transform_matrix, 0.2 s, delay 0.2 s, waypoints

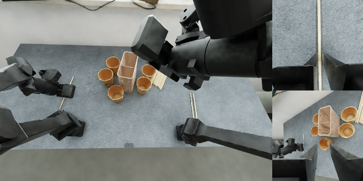R 151 -50 325, 47 47 -75, -9 -82 -57, 21. L 177 358 26, 25 -3 -97, -9 -100 1, 8. Camera -27 -2 546, 41 -3 -91, 4 -100 5
right matrix: 0.876 -0.087 0.475 0.151 -0.335 -0.818 0.468 -0.050 0.347 -0.569 -0.746 0.325; gripper: 0.021
left matrix: 0.965 -0.091 0.246 0.177 -0.086 -0.996 -0.030 0.358 0.248 0.008 -0.969 0.026; gripper: 0.008

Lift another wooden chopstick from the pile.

right matrix: 0.874 -0.091 0.478 0.151 -0.341 -0.814 0.470 -0.050 0.347 -0.573 -0.742 0.325
left matrix: 0.962 -0.085 0.259 0.177 -0.080 -0.996 -0.032 0.359 0.261 0.010 -0.965 0.045; gripper: 0.036
